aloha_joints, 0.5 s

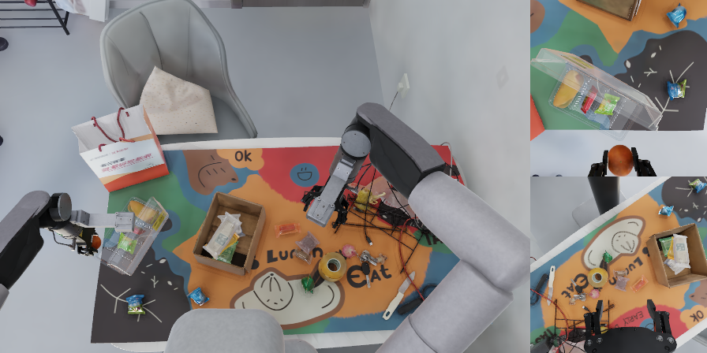R joints 136 33 -148 -87 55 -34 80, 372 -184 303, -28 20 -94, 56 83 0, 70. L joints -113 76 131 -98 -11 19 -70, 371 405 139, 1 0 -100, -100 -3 -1, 37. Camera 47 -30 1237, 42 -2 -91, -4 -100 1
[-1.978, 1.326, 2.285, -1.715, -0.187, 0.338, -1.219, 0.52, 2.378, 0.583, -2.591, -1.510, 0.953, -0.599, 1.390, 1.00]

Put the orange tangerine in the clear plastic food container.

[-1.915, 1.298, 2.303, -1.689, -0.209, 0.329, -1.145, 0.43, 2.378, 0.583, -2.591, -1.510, 0.953, -0.599, 1.390, 1.00]
